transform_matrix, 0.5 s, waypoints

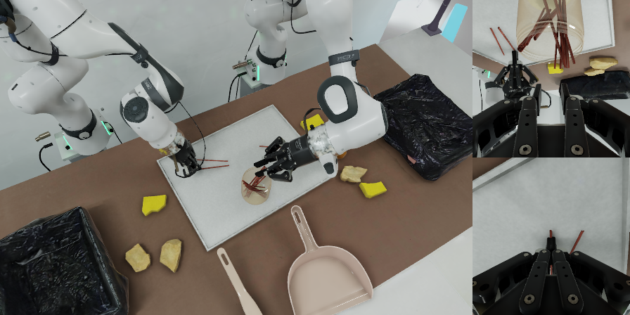R 374 -103 18, 11 32 -94, -94 33 0, 2. L 539 30 163, -31 -75 -59, 92 -39 2, 28. Camera 906 -237 961, -46 24 -85, 46 89 0
right matrix: -0.312 -0.943 0.114 0.374 -0.887 0.333 0.322 -0.103 -0.341 0.000 -0.940 0.018; gripper: 0.002
left matrix: 0.246 0.920 -0.305 0.539 0.538 -0.392 -0.746 0.030 -0.806 0.019 -0.592 0.163; gripper: 0.028

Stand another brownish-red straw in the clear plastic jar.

right matrix: -0.074 -0.997 0.018 0.401 -0.995 0.075 0.064 -0.094 -0.065 -0.014 -0.998 0.108; gripper: 0.000
left matrix: 0.351 0.899 -0.262 0.500 0.693 -0.438 -0.573 0.106 -0.630 0.020 -0.776 0.163; gripper: 0.027
